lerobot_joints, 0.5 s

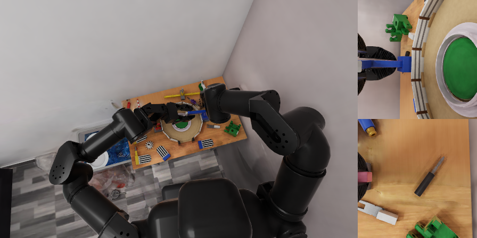R joints 36 -177 -27 -104 95 -29 -37, 443 -150 74, 1 -13 -99, -100 -7 0, 12. L joints -81 48 -77 -113 -111 -34 28, 435 -42 141, 6 -86 -50, 100 7 0, 30. Camera 163 52 908, 31 -4 -95, -15 -99 -1
{"right_j1.pos": 36.3, "right_j2.pos": -176.7, "right_j3.pos": -27.0, "right_j4.pos": -104.1, "right_j5.pos": 94.7, "right_j6.pos": -29.0, "right_j7.pos": -37.1, "right_grip.pos": 12, "left_j1.pos": -81.1, "left_j2.pos": 48.4, "left_j3.pos": -77.0, "left_j4.pos": -112.8, "left_j5.pos": -111.2, "left_j6.pos": -33.8, "left_j7.pos": 28.4, "left_grip.pos": 32}

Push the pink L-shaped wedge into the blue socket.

{"right_j1.pos": 36.6, "right_j2.pos": -176.9, "right_j3.pos": -27.1, "right_j4.pos": -103.9, "right_j5.pos": 94.7, "right_j6.pos": -29.3, "right_j7.pos": -37.1, "right_grip.pos": 33, "left_j1.pos": -81.1, "left_j2.pos": 48.4, "left_j3.pos": -76.9, "left_j4.pos": -112.8, "left_j5.pos": -111.2, "left_j6.pos": -33.8, "left_j7.pos": 28.5, "left_grip.pos": 33}
